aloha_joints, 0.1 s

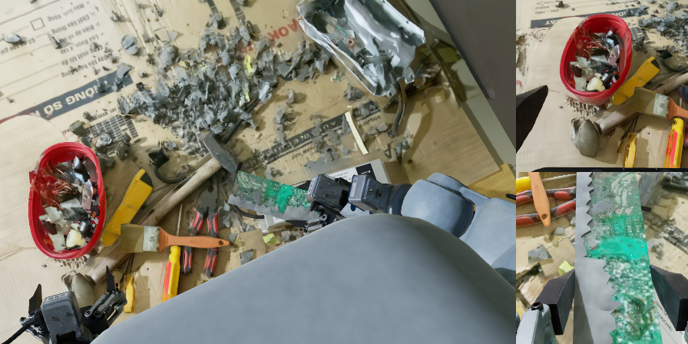R joints -91 47 9 102 11 -14 -18, 275 -162 87, 44 49 -75, 74 -67 0, 62. L joints 115 -72 -28 -123 -10 14 -3, 297 206 214, 80 -13 -59, -17 -99 -1, 101. Camera 82 1 1189, 24 -11 -96, -43 -90 0
[2.008, -1.264, -0.493, -2.139, -0.179, 0.249, -0.052, 1.00, -1.589, 0.817, 0.161, 1.779, 0.190, -0.251, -0.315, 0.61]

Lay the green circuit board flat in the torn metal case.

[2.008, -1.264, -0.493, -2.139, -0.179, 0.249, -0.052, 1.00, -1.596, 0.809, 0.169, 1.794, 0.195, -0.257, -0.314, 0.47]
